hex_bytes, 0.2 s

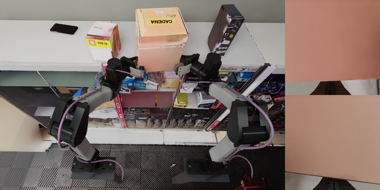R 197 575 600, -61 11 79, -5 -99 10, 0. L -33 579 590, 51 9 85, -2 100 -9, 0. Camera 643, 0 84 54, 100 0 0

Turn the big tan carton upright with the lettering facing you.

80B8057F9800800800FF18147F680080780D809FFF
